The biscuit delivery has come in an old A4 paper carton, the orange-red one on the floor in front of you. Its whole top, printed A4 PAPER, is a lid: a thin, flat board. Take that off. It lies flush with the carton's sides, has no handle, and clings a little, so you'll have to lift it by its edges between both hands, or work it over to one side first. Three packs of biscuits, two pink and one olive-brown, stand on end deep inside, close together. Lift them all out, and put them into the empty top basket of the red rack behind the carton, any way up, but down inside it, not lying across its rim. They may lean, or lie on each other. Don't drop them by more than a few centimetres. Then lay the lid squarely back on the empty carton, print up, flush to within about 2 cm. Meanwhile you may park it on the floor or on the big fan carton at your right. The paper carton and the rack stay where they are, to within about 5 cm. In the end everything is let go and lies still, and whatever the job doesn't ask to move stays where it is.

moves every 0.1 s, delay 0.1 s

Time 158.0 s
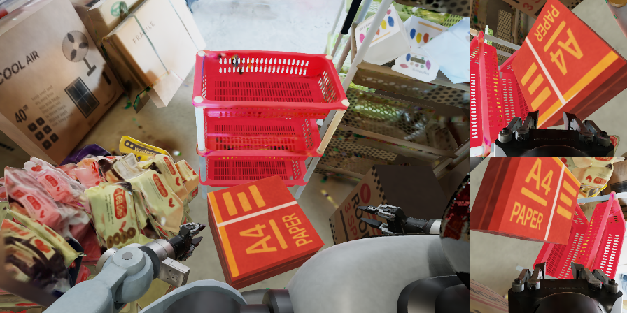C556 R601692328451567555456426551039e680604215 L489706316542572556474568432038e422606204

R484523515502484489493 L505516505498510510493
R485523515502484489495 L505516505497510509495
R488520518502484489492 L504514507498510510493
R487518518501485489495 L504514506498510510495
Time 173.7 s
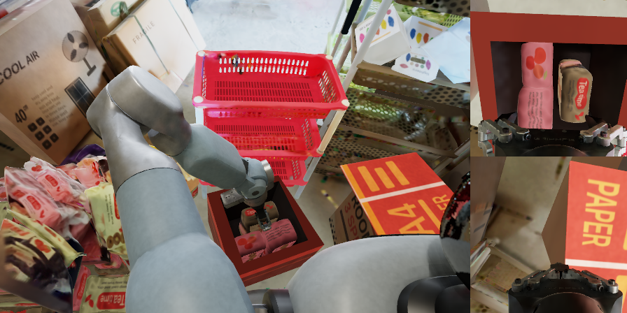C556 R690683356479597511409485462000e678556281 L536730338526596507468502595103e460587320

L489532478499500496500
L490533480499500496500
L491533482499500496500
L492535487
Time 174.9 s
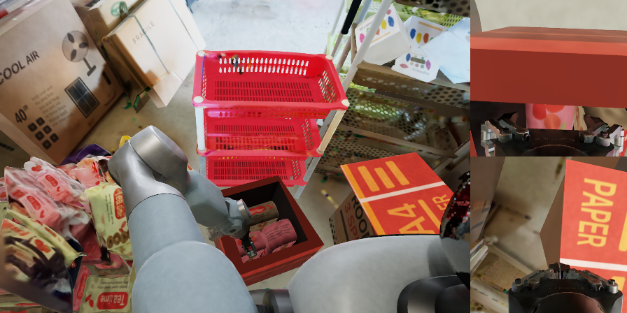C556 R685683356479597511410485459004e678555280 L531765328534594506469505595099e462614314

R470499496500493501511 L501507499500500499466
R467499496501492501507 L501501500500500499466
R472499497501494501505 L501500499500500500474
R473499496501494501508 L500500499500500500460
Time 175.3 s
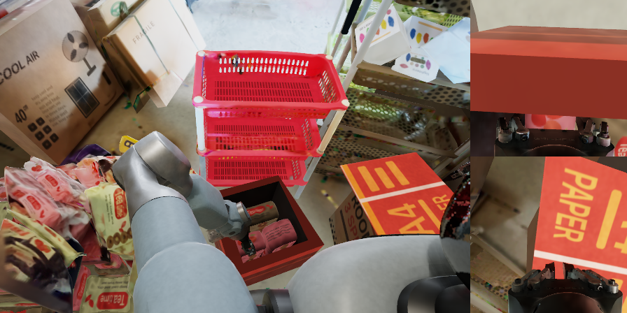C556 R673683354477597510415484451014e678553279 L531768328534594506469505595073e464617313

R467499495500492501507 L500500499500500500460
R473499496500493501505 L500500499500500500460
R474498497501493501511 L500485499
R471498497501493501510 L500470499
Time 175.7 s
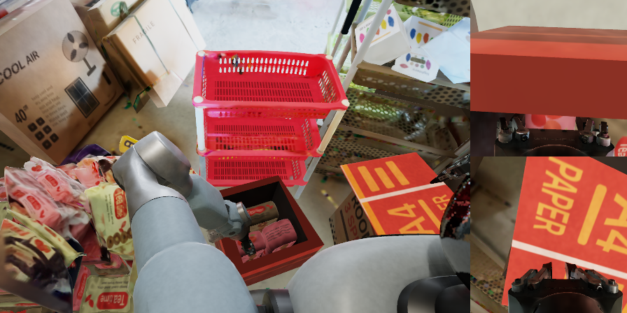C556 R663683353475597508419484443023e677551279 L531767327534594506469505595072e463615314

R465498495501492502507 L502461502
R475498498501494501500 L503473502500500499460
R477499497500494501507 L503473501500500499460
R474498497501493501507 L502467501500500500460
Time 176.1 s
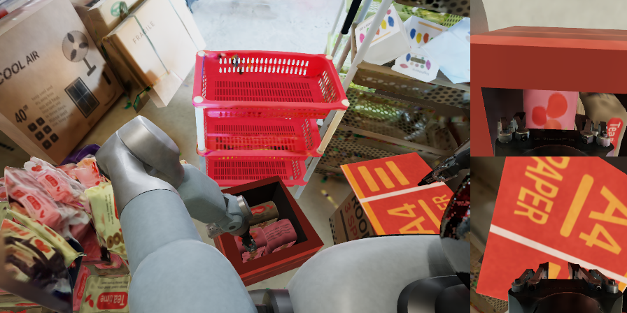C556 R653683351473596507425483436032e677550279 L530756327534594506469505595071e458607315

R470499496501493501505 L503461503
R469499495500493501509 L504460502e481476495
R469499496500492501508 L504460501e480477493
R470500495501492501505 L504461502
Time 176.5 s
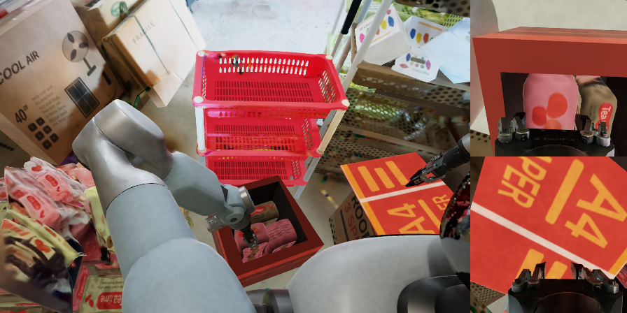C556 R642682350472596505432484429042e675548281 L530742327533594506469505595071e452597314

R470500495501492501509 L504460503
R469500494500492501508 L504460503
R470500494500492501505 L504460502
R470500494500493501508 L504460502
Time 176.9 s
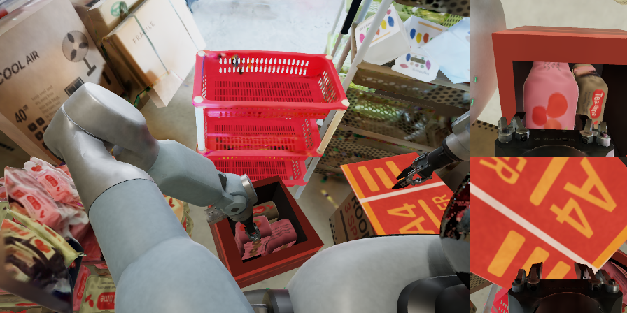C556 R630682349470595503440484422051e673547285 L530727327533594506469505595071e446587312

R470500495501493501508 L503460502
R470499495501492501506 L504461502e486478489
R470500494500492501509 L504461502e487478488
R470500494500492501507 L504460502
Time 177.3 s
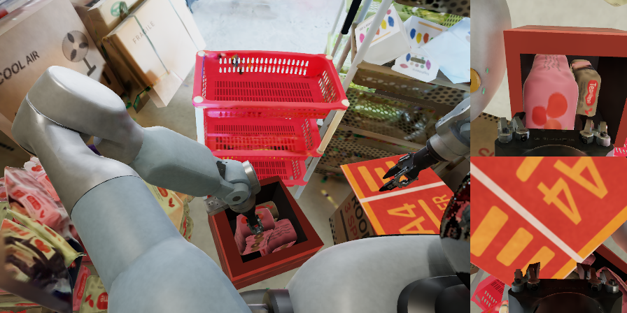C556 R619682347469595502448485416060e670546289 L530712327533594506469505595071e441578308

R470500494500492501505 L504460502
R470500494500492502509 L502460504501499499490
R469500494500493502508 L501460505501497498490
R470500494500493501505 L500461507502496498490e495469488
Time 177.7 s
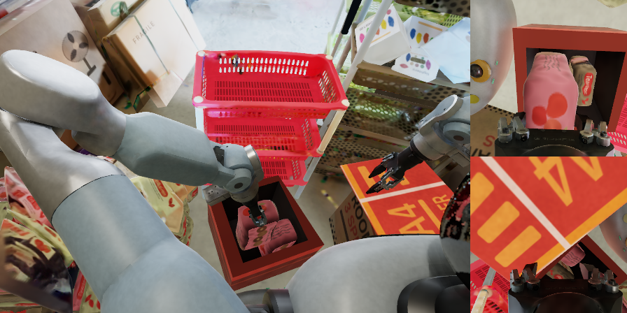C556 R608681346468595499457485411070e666545294 L530698327534594506467506594071e437569303

R470499494501492501508 L498462509502493499490e496468487
R470500494501492501508 L495463513503491500490
R470500493500492501506 L493465513503491499490
R470500493500492501509e491505513 L495464514503490498490
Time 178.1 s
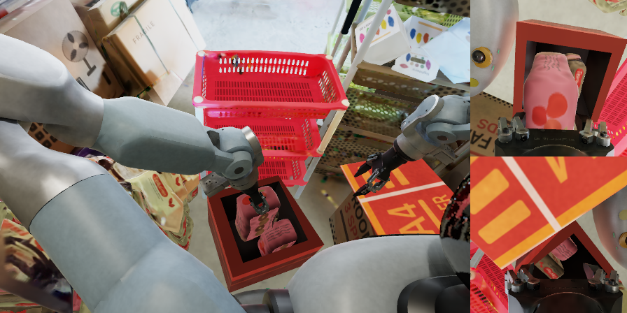C556 R597681344467594497467486407079e661544299 L528683331534593512457504590071e434559297

R470501494500493501507e491506513 L494463515504488498490e495475481
R470502494500493501505 L494463515504488498490e498471482
R471503494500492501508 L492464515504488499490
R471505494500491502507 L492465515503487499490
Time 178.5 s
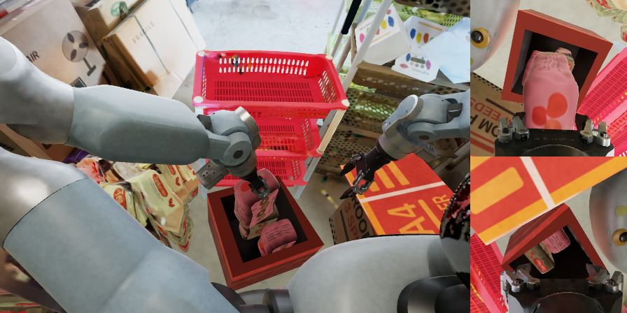C556 R585681343467594494477486404088e657546304 L525670336533592521441503581071e431551289

R472507494501491502505 L493465515503488499490
R473510494501491501507 L494463517504488499490e500478482
R474513494500491501506 L493463517505488499490e502475482
R475515495500491501500e485515517 L492464516505488499490
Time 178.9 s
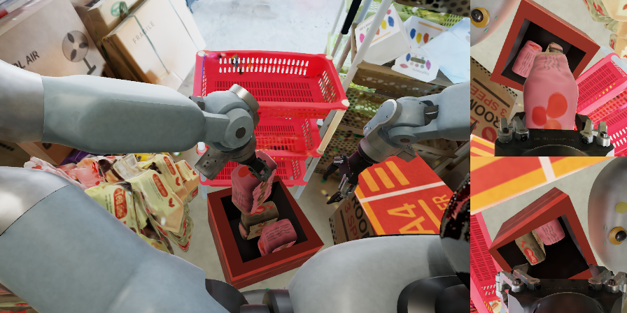C556 R574684341466594491490487401096e650548311 L521656341529591529427501568071e429545282

R478518496501491501500e486517516 L492465515504487499490
R479520494500491501500 L492464516504487498490
R482520495500492501500 L494464516504489498490
R485522496500493501505 L493464516504488499490e505481485
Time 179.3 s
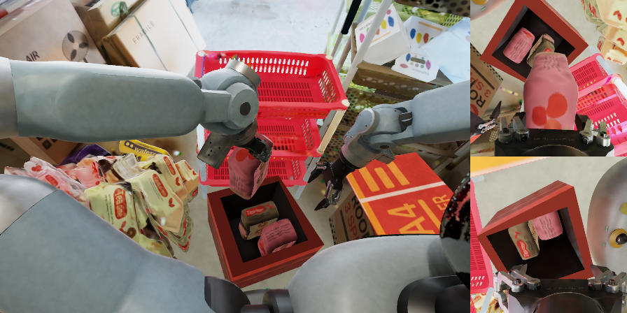C556 R566692339467593488503488401099e643553318 L518644346524589537416500554071e429538275

R487525497501493501505 L492462518504487499490e508479486
R488527497501492501500 L491462518505487499490
R489527496500493501500 L491463518505487499490
R491527497500493501500 L492463517504488499490
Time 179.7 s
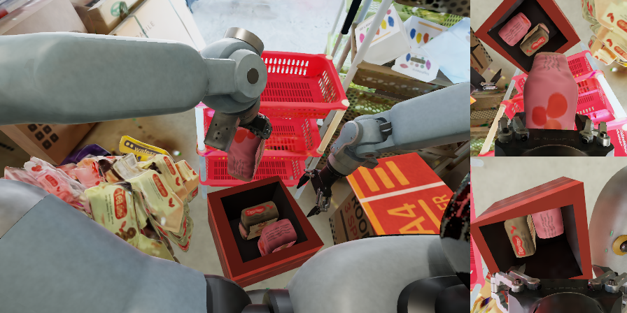C556 R561701338467593486514490401103e637560323 L514630351518588545407500537071e431532270

R492527497500493501500 L492462518504488499490
R493528497500494501500e491525508 L492461518505487499490
R494529496500494501500e491526507 L492461517505487499490e505492495
R493526496500495501500 L493464516504489499490e503495497
